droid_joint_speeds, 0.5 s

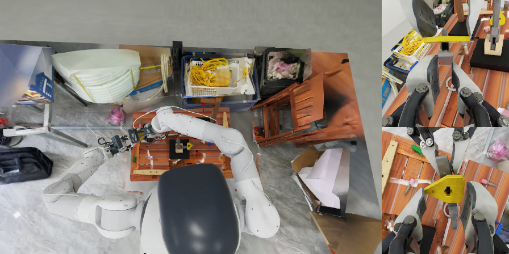R joints -5 -103 -20 -57 -13 -38 28, 358 272 222, -16 62 -76, 93 36 11, 43. L joints 75 -22 -25 -74 68 -20 66, 354 304 192, 48 -88 -5, -86 -45 -22, 13. Camera 73 3 1325, 30 1 -95, 4 -100 0

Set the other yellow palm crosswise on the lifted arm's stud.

[0.01, 0.01, 0.00, -0.02, 0.01, 0.00, 0.01, 0.77, 0.00, 0.00, 0.00, -0.01, 0.00, 0.00, 0.00, 1.00]
